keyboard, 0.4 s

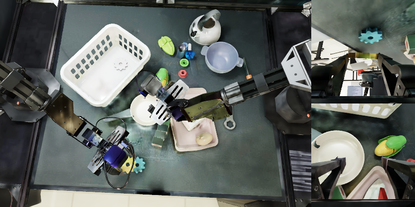R 11 788 279, -36 81 47, 61 -17 77, 64. L -85 783 56, 58 72 -39, 56 0 83, 50. Camera 848, 0 95 31, 100 0 0

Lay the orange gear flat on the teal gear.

L> d14 f13 w2 k5 q1 l8 x6
